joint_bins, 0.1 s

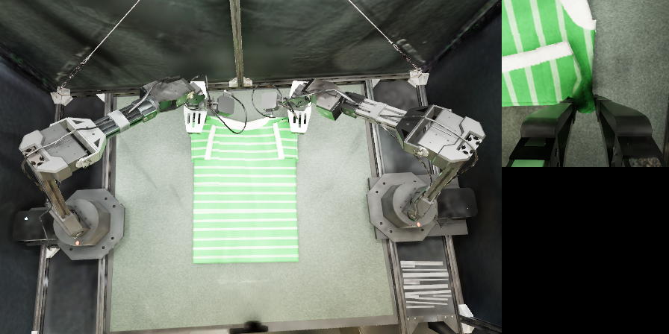R joints -43 18 14 -2 53 -34, 292 -162 41, 6 8 -100, 99 -11 5, 16. L joints 41 24 4 -1 57 49, 311 129 37, 4 -9 -100, 99 -9 5, 10. Camera -66 -8 996, 21 -1 -98, -5 -100 0

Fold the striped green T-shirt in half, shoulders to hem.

138 113 134 114 131 145 0 119 112 137 142 127 112 0
